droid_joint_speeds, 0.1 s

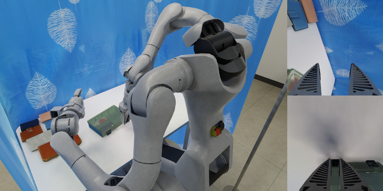R joints 38 -6 -127 -120 -7 -18 54, 373 64 30, 26 3 -97, -14 99 -1, 25. L joints 92 23 -28 -121 -136 40 40, 524 236 177, 81 -50 -31, 27 -16 95, 94. Camera -309 504 756, 63 -53 -56, -64 -77 0

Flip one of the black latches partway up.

[-0.11, -0.02, 0.06, 0.51, 0.19, 0.63, 0.08, 0.83, 0.00, 0.00, 0.00, 0.00, 0.00, 0.00, 0.00, 0.21]
